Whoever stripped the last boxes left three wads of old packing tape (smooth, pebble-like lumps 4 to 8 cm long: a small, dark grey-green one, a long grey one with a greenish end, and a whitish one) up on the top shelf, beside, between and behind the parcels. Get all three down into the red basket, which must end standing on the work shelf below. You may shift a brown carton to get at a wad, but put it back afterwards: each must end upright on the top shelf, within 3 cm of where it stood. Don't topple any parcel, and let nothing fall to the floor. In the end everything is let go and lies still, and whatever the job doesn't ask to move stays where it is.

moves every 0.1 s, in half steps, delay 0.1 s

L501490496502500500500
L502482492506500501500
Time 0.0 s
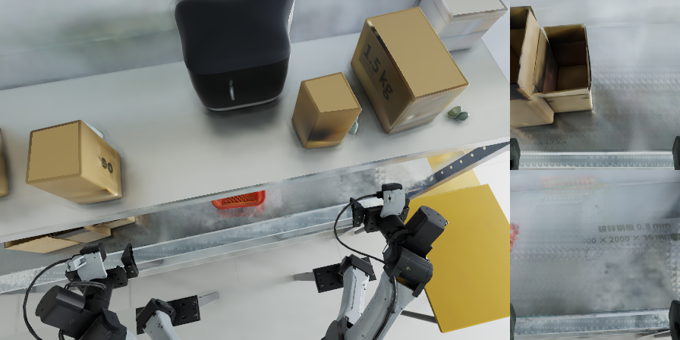C569 R575696302481554582598508517098 L399692268480553582598504521098

L504454489512500500500
L511430486520502500500
L516390491526506501500
L521370496531512500500
L525354505531518498500
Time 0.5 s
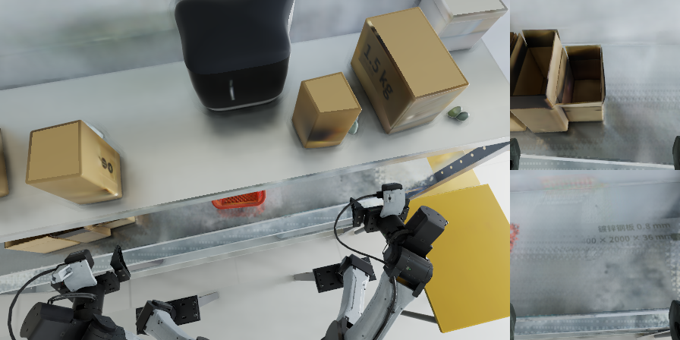C569 R575696302481554582598508517098 L396676265472543586596505529098

L529354510529520498500
L540360516527522495500
L543366519526522495500
L548388524520520492500
L545406532515520489500
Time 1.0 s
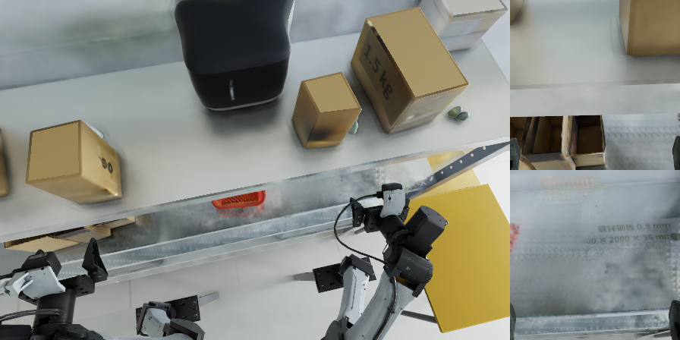C569 R575696302481554582598508517098 L399646267477527593597508521098

L544430536511518486500
L526440534509506487500
L514450531508498489500
L507452528510490492500
L501454525511484494500
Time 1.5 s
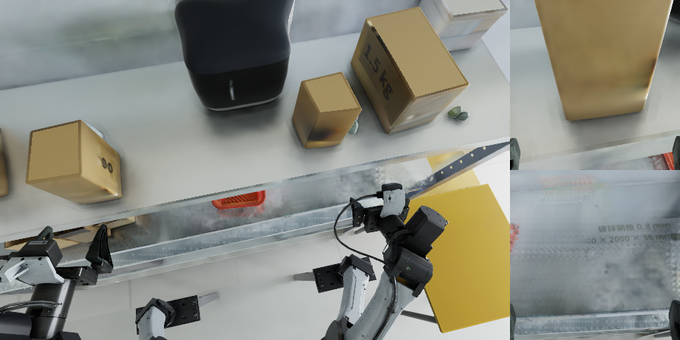C569 R575696302481554582598508517098 L411635275497523597600503503098

L499454522513482497500
L492458519515480497500
L484460517515476499500
L481466514515476499500
L483468515513478499500
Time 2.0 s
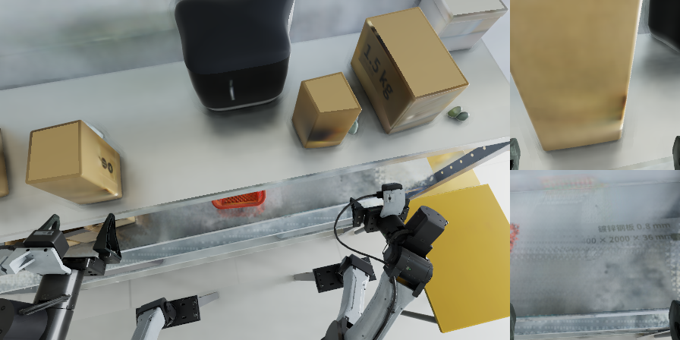C569 R575696302481554582598508517098 L416629278497518598600502502098

L475472513513478499500
L477478512511480498500
L480482508509484498500
L486488507507490497500
L487490505506492499500
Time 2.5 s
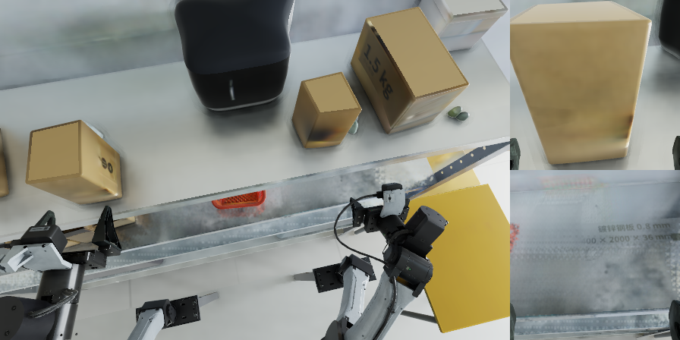C569 R575696302481554582598508517098 L414626279490514599600501510098

L491492504504496499500
L493492503
L496490499
L498492500
L500496500
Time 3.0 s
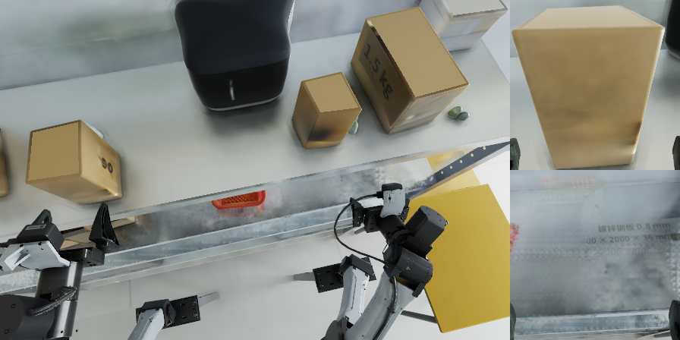C569 R575696302481554582598508517098 L413626280488513599599501512098

hold
hold
hold
hold
L494500509500498500500
L489500522
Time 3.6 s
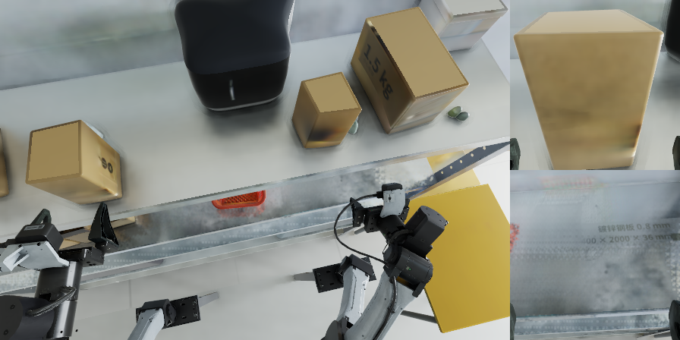C569 R575696302481554582598508517098 L413625280488512599599501512098

L491500535
L494504548
L497506553
L499506553
L499502553500502500500
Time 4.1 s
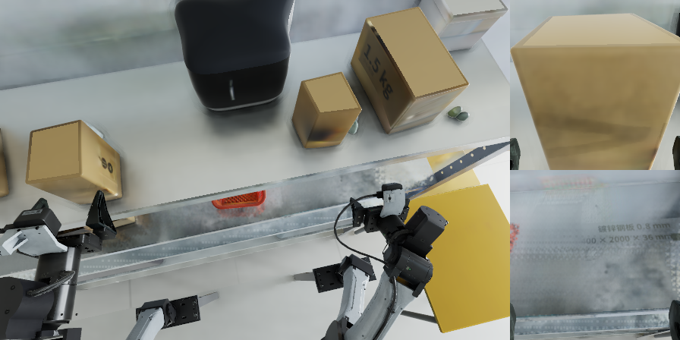C569 R575696302481554582598508517098 L411625287486512598599501514098

L498502551
L498502540
L498504540
L498506540
L496506538
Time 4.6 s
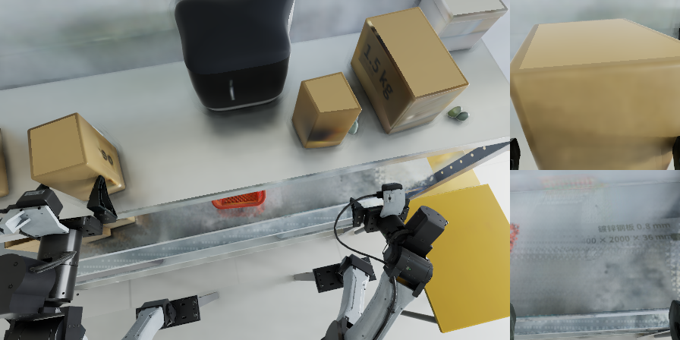C569 R575696302481554582598508517098 L410625294487511599599500513098

L497508536
L498506528
L499506524
L498504522
L497504524
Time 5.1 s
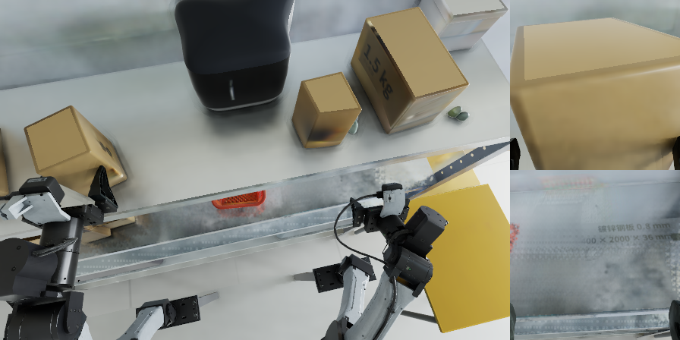C569 R575696302481554582598508517098 L410625298487511599599500513098

L498504522
L498504518
L500504512
L500508512
L501508506
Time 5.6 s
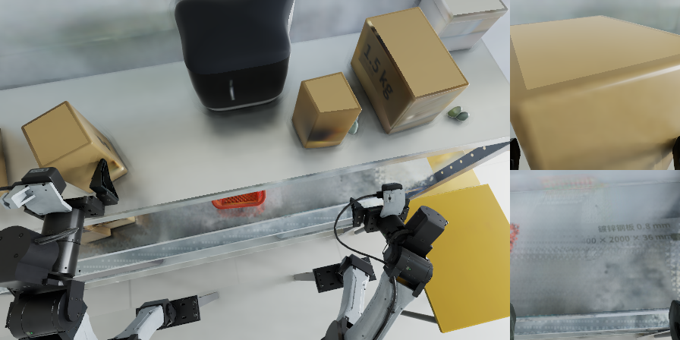C569 R575696302481554582598508517098 L409625301488512599599500512098

L501508506
L499508506
L499506506
L499508506
L499506504
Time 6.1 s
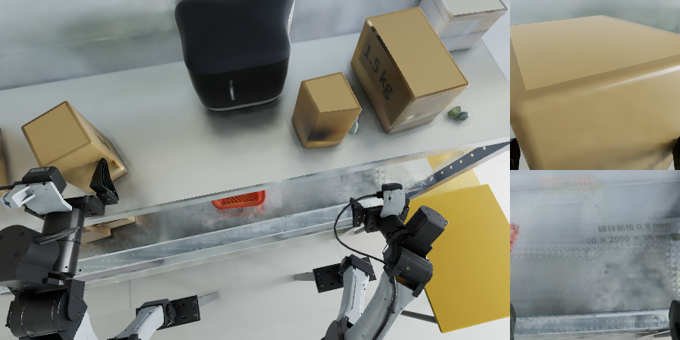C569 R575696302481554582598508517098 L409626302487512598599500513098

L498506502
L498504500
L498504500
L498504500
L498504500
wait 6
L502504488
L504504478
L507502458
L510496441
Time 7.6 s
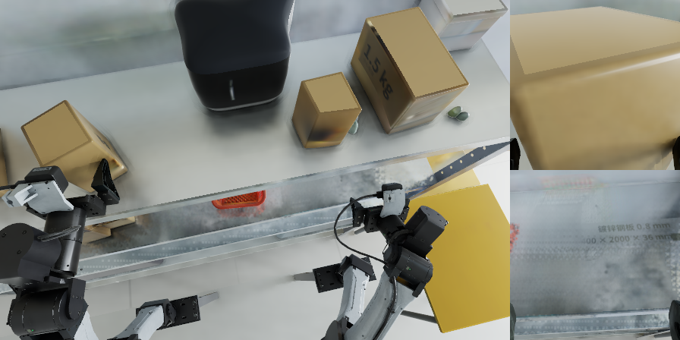C569 R575696302481554582598508517098 L409628301486515598599500514098

L516488430506500501500
L519484426508498502500
L518488444508496502500
L514492464508494500500
L508498483506490499500
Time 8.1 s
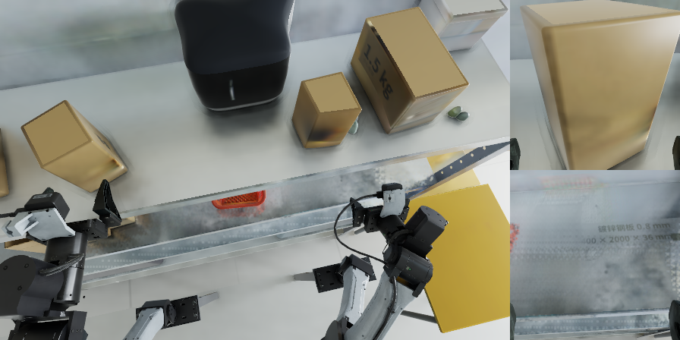C569 R575696302481554582598508517098 L412628290484514598599502516098

L504494489506490499500
L502484488511488498500
L500482488511486496500
L502482490513486495500
L498478489515484495500
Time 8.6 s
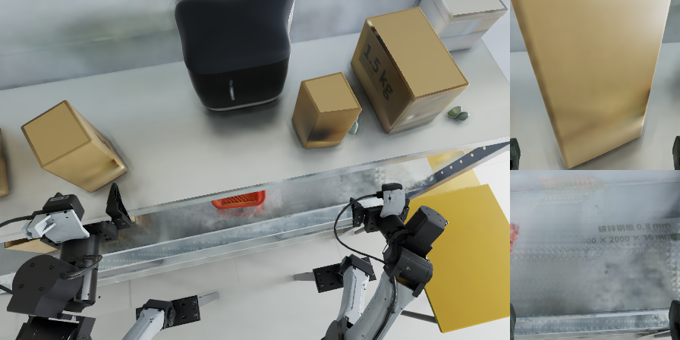C569 R575696302481554582598508517098 L415631290479516596598505521098

L496476489515484495500
L496474489516484493500
L498474489516484493500
L499480494516484493500
L501482496514482493500
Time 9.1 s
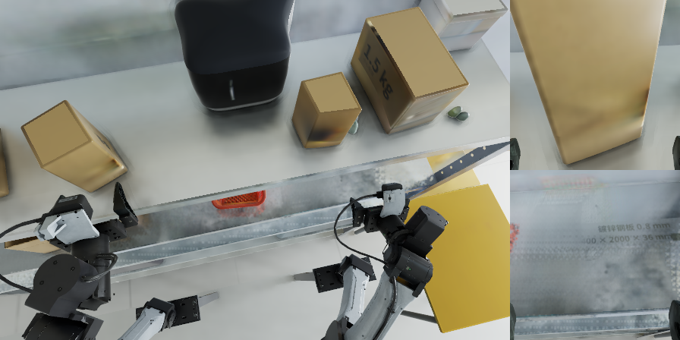C569 R575696302481554582598508517098 L416631290471514595596507529098

L499482496514482493500
L499480496514480493500
L499482496514480491500
L502486500514478493500
L502488498514478493500
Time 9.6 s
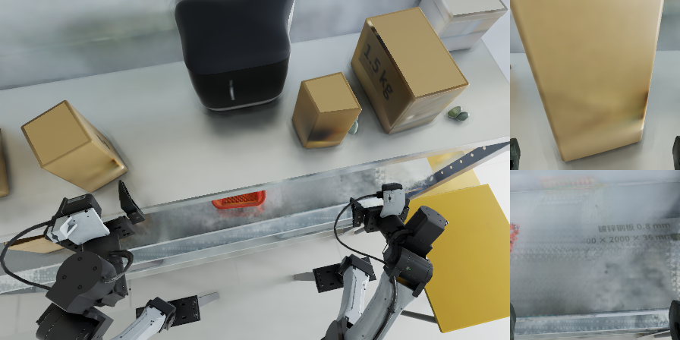C569 R575696302481554582598508517098 L417631289461511591592506538098

L504492503514476493500
L503492505512476492500
L499492506512474490500
L496494507512474490500
L487490512512480490500
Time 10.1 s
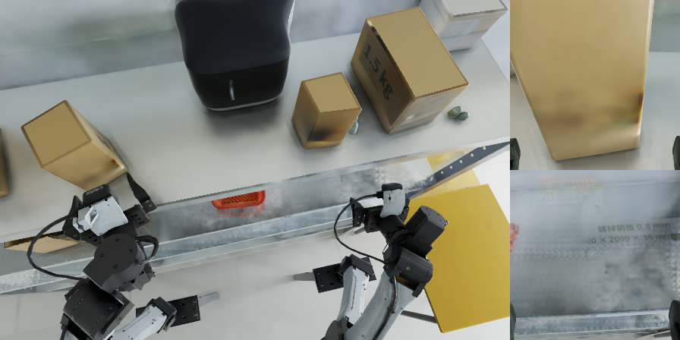C569 R575696302481554582598508517098 L420634293448510585585510552098

L478482510515486489500
L476480509515492489500
L479482512512496490500
L492486511510502492500
L500490510507506493500
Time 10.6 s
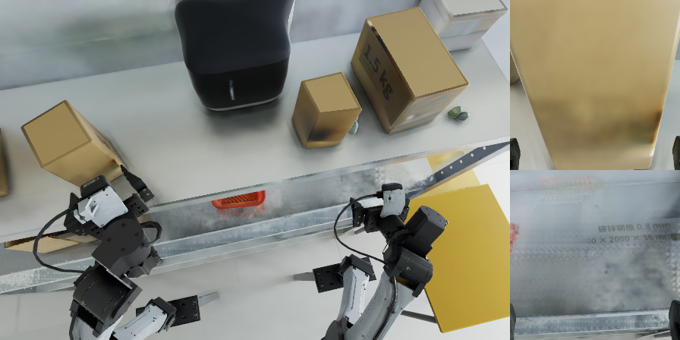C569 R575696302481554582598508517098 L416633295441508580580505559098

L505492507505506495500
L503492505505506495500
L504492503505506495500
L502492502505506495500
L500492500505504495500
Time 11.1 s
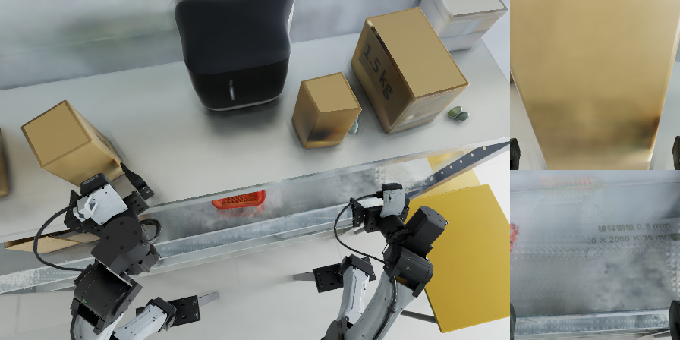C569 R575696302481554582598508517098 L417633296442508581581504558098

L498492498505502497500
L499494496
L499494496
L497496495
hold
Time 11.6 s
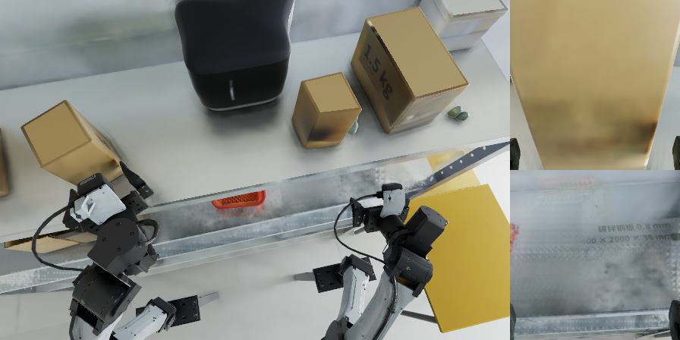C569 R575696302481554582598508517098 L417632296443507582582502557098

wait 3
L499500504
L499500506500502500500
L496500507
L496500509
L496502509
L498502510
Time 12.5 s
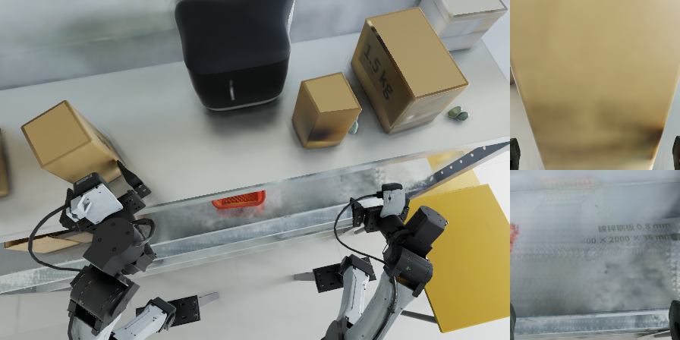C569 R575696302481554582598508517098 L416631296442507581582501558098

L500504510
L498502510
L498504510
L500504512
L500504512
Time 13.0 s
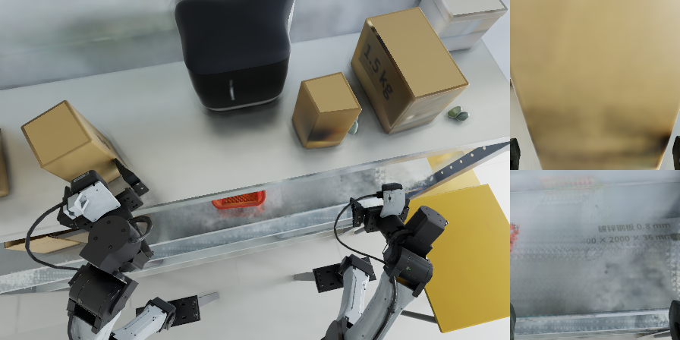C569 R575696302481554582598508517098 L414631298443507582582501557098

L500504512
L499504514
L499504514
L499504516
L498504518
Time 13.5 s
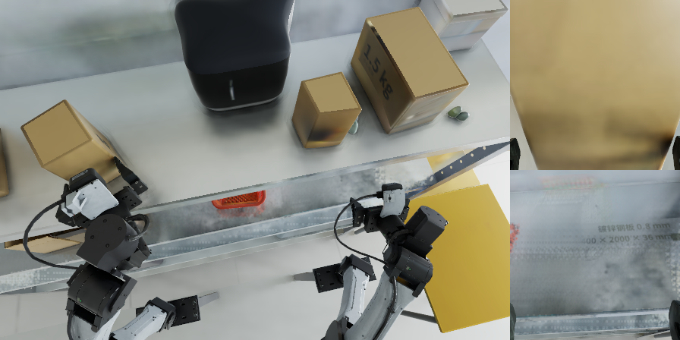C569 R575696302481554582598508517098 L414631299444507583583501556098

L496504520
L496506522
L493506523
L493506523
L491506525
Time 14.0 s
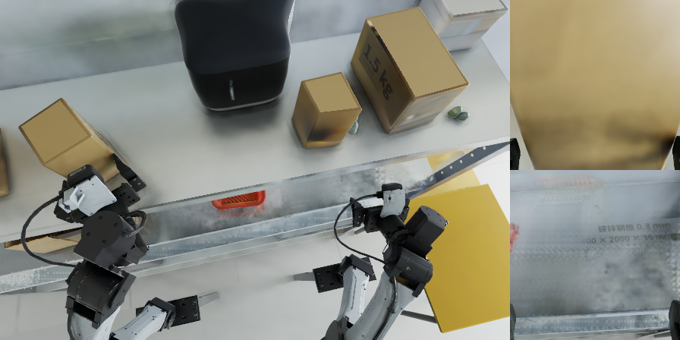C569 R575696302481554582598508517098 L413631301444507583583500556098

L491506523
L491506523
L491506523
L491504523
L491504523
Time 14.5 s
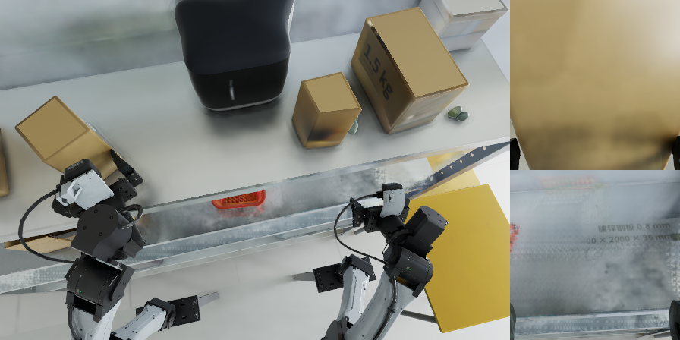C569 R575696302481554582598508517098 L411631303444507583583500556098

L491504523
L489504522
L488504520
L489502516
L491502514
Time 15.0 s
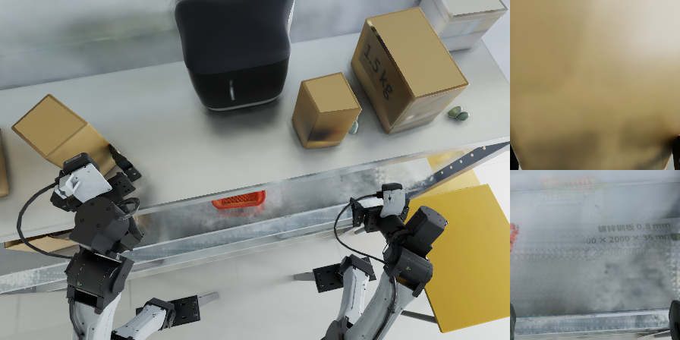C569 R575696302481554582598508517098 L409632306445507583583501555098

L493502513
L494502511
L494502509
L494502509
L496502509
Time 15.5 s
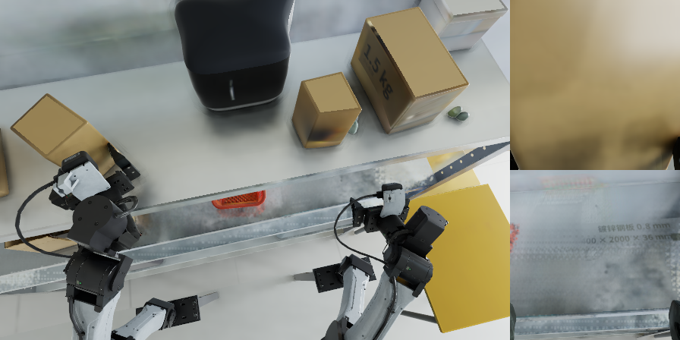C569 R575696302481554582598508517098 L409632307445507583583501555098

L496502507
L497502505
L495502503
hold
hold
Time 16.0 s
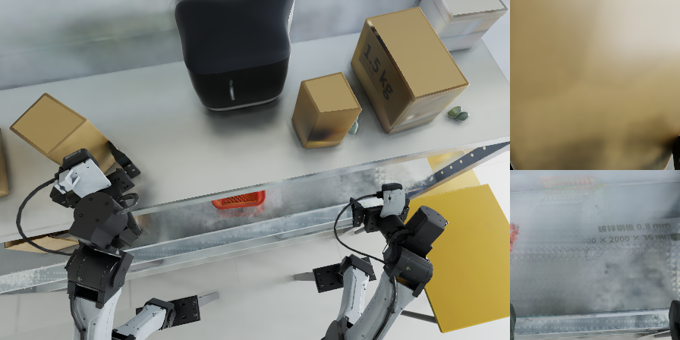C569 R575696302481554582598508517098 L409632308444507583583501556098

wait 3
L504500491
L510500484
L518500473
L526500462
L534500454
L533498450
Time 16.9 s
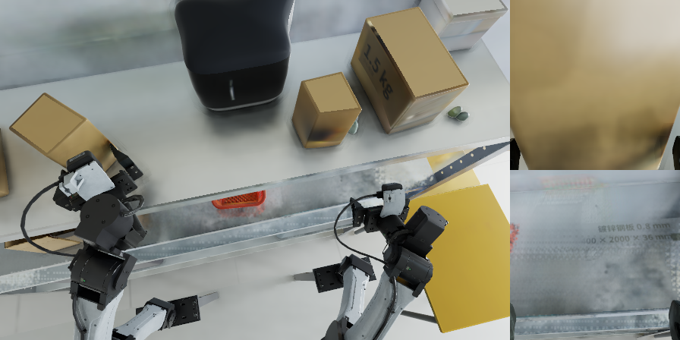C569 R575696302481554582598508517098 L412632305443507582582503557098

L526500454
L520504461
L513506476
L510506484
L506504489
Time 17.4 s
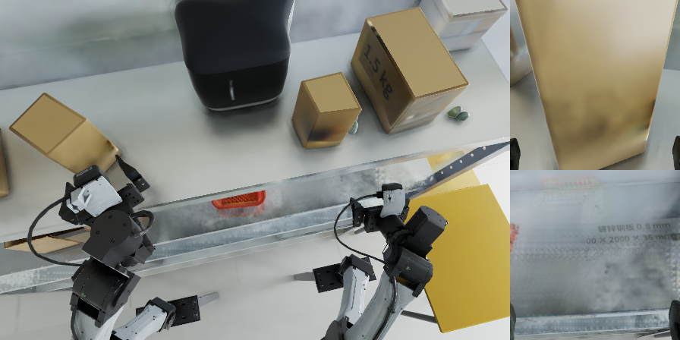C569 R575696302481554582598508517098 L414631299441507581581503559098

L510504492
L511504494500506498500
L511504494501506496500
L509504494
L505504497
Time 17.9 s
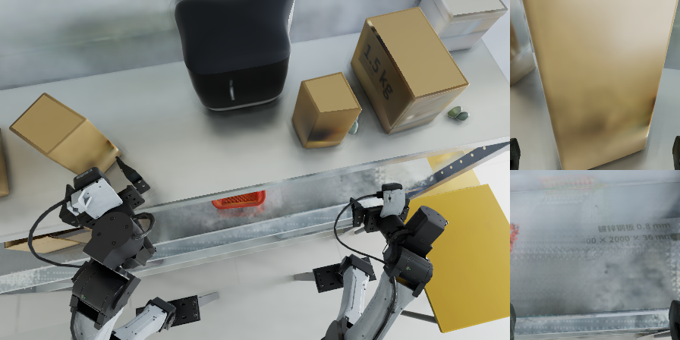C569 R575696302481554582598508517098 L415631298442507581581502558098

L504504501
hold
hold
hold
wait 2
L509502508500500502460
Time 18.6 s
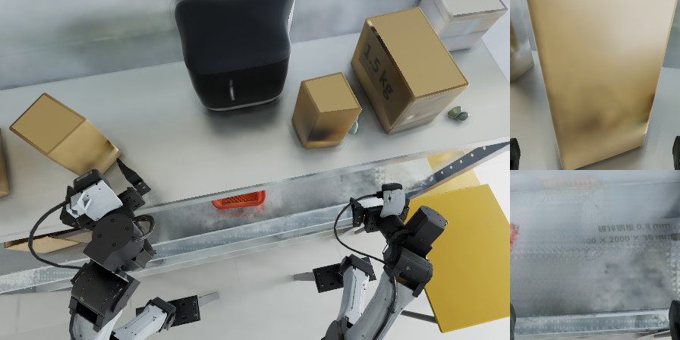C569 R575696302481554582598508517098 L415632298442507581582502558098

L515504515500500502460
L525506526502496502460
L533506537504492503460
L541508551505488503460
L543508560507486504476
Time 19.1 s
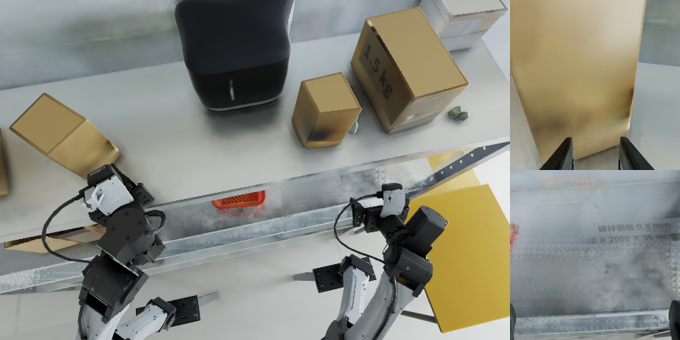C569 R575696302481554582598508517098 L421634303442507581582503558015

L540506563507482504492
L535502566510480502500
L518496569510478502500
L504486570510478500500
L478478565511478498500
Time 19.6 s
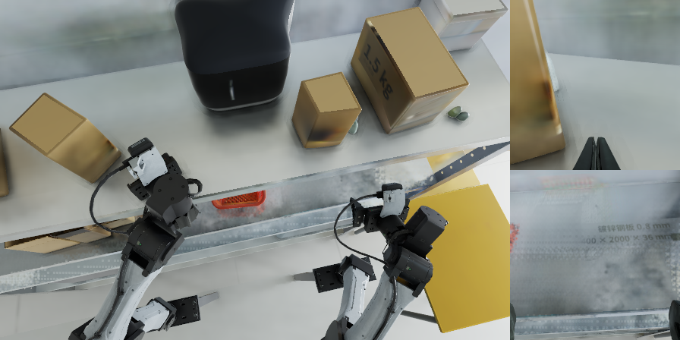C569 R575696302481554582598508517098 L431639318436504577577506564003

L456476564511476498500
L441480557509478498500
L439484557506482499500
L444488542504488501500
L449490530502492500500
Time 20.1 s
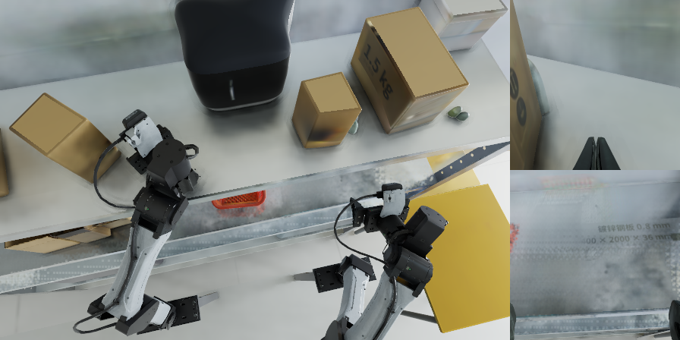C569 R575696302481554582598508517098 L421637329426503567567503574003

L460490508
L467488493
L476492479
L477490465
L477482452
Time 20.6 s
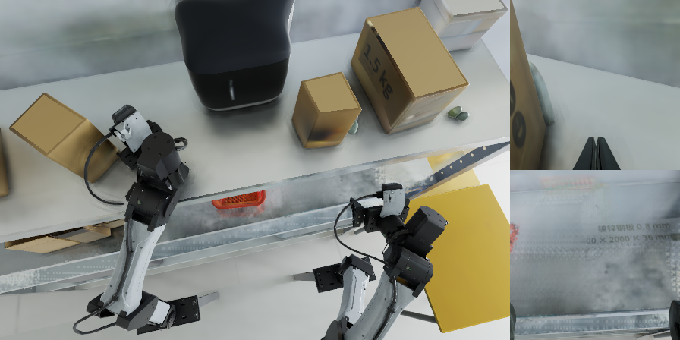C569 R575696302481554582598508517098 L417639329425504566566505575003

L478478448506502499500
L482480449506502499500
L486484450506502499500
L486486450
L482484447504500501500
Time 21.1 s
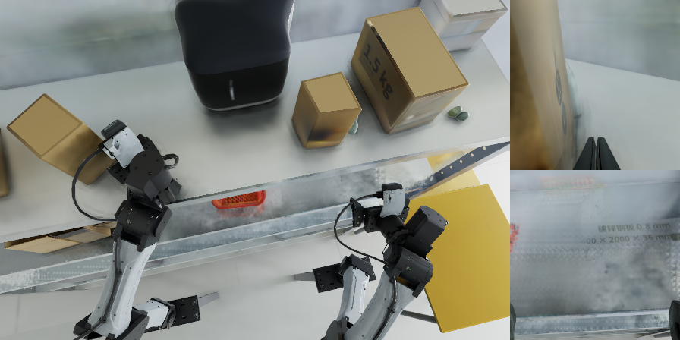C569 R575696302481554582598508517098 L415638321427503568568504573003

L481484445
L477484444504500501500
L477484444
L476484446
L478486448502500500500
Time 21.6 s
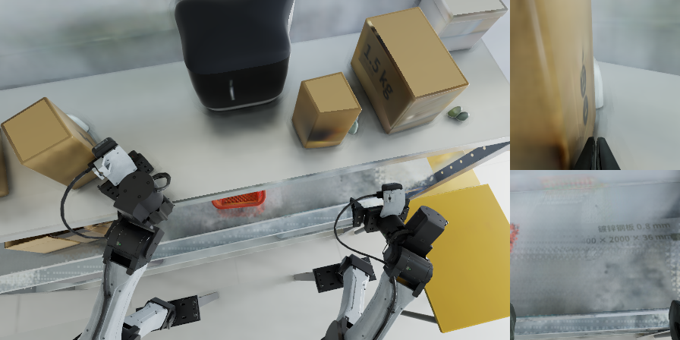C569 R575696302481554582598508517098 L412637311428502570570502572003

L478490448
L478494448
L476494448500500502500
L477496454
L479494461
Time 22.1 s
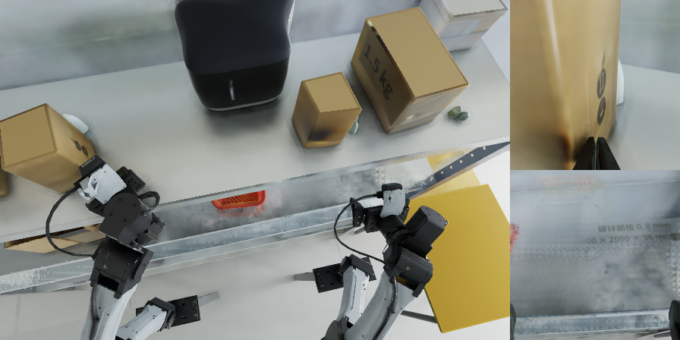C569 R575696302481554582598508517098 L409636303430502572572501570003

L485494474
L489496485
L492498490
L491498492
L493498493
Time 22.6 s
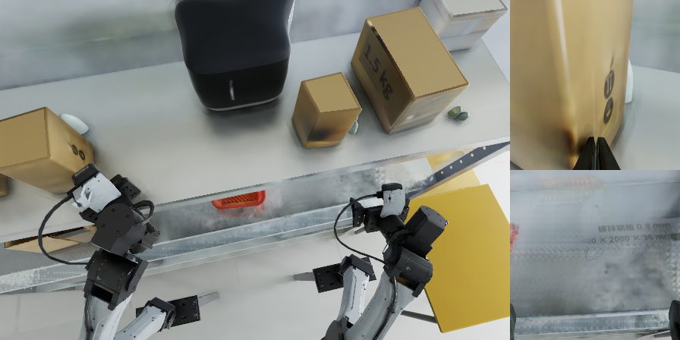C569 R575696302481554582598508517098 L408636301430502572572501570003

L493498493
L493498493
L495498495
L495498495
L496500497
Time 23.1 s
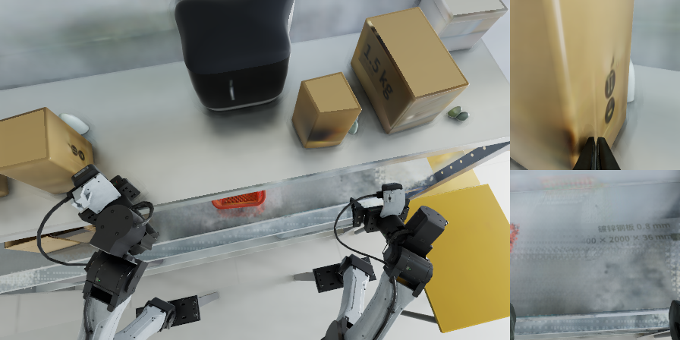C569 R575696302481554582598508517098 L408636300430502572572502570003

L496500497
hold
hold
hold
hold
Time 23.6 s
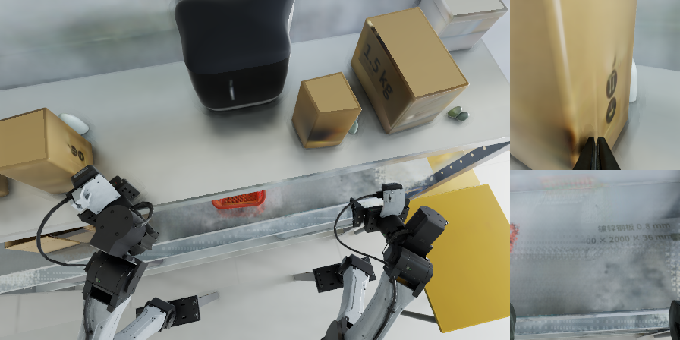C569 R575696302481554582598508517098 L408636300430502571571502570003

L505500497500506500500
L511500494500510500500
L519498477500520500500
L527498467500530500500
L519498457498540500500
L509500455498544500500
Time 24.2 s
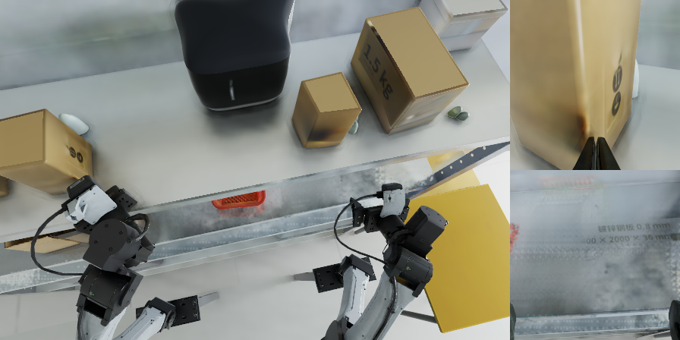C569 R575696302481554582598508517098 L407635293434501576576500566003

L499504473496546501500
L493512493493544503500
L495516513491542504500
L505518526491546504500
L511520537489548504500
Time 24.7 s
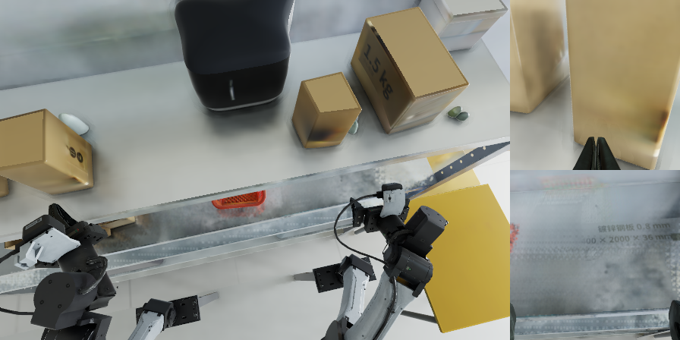C569 R575696302481554582598508517098 L397633282444499583583498556003

L512516533491548502500
L512508529496548501500
L515504528498548500500
L513502527498548500500
L510502529498550500500
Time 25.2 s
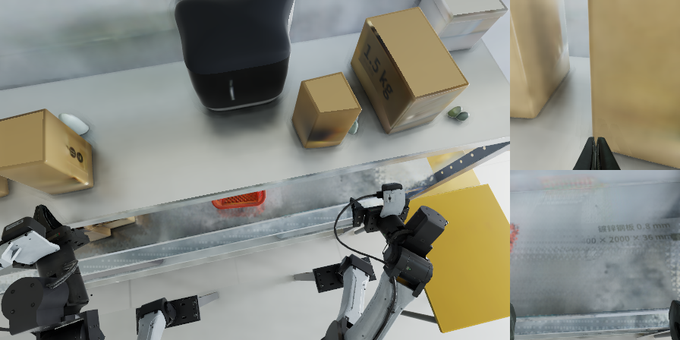C569 R575696302481554582598508517098 L390635282452501588588500548003

L504502529498550500500
L502500531500552500500
L500496531502554500500
L499488526504554503500
L499484524505554505500
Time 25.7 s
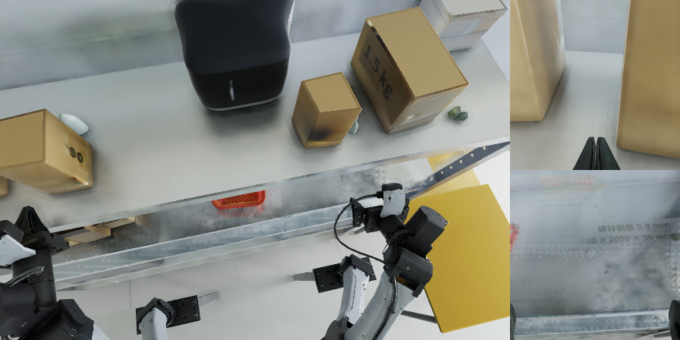C569 R575696302481554582598508517098 L381638283464505593593498536003

L502480521507554507500
L510474518508552510500
L515470517508550510500
L525470515508544512500
L530466512508540512500
